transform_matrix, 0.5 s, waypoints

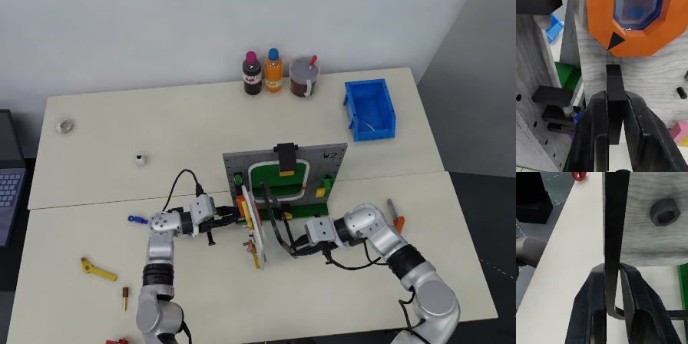R 292 -58 183, -17 86 -49, 98 18 -1, 10. L 393 63 169, 19 -95 -26, -98 -19 -1, 10. Camera 79 22 1017, 44 -2 -90, -8 -100 -2
right matrix: -0.081 0.983 -0.166 0.292 0.483 0.184 0.856 -0.058 0.872 -0.011 -0.490 0.183; gripper: 0.010
left matrix: 0.043 -0.981 0.188 0.393 -0.254 -0.193 -0.948 0.063 0.966 -0.007 -0.258 0.169; gripper: 0.010

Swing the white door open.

right matrix: -0.097 0.979 -0.177 0.297 0.489 0.202 0.848 -0.049 0.867 -0.004 -0.499 0.181; gripper: 0.000
left matrix: 0.045 -0.980 0.195 0.394 -0.256 -0.200 -0.946 0.065 0.966 -0.008 -0.260 0.168; gripper: 0.000
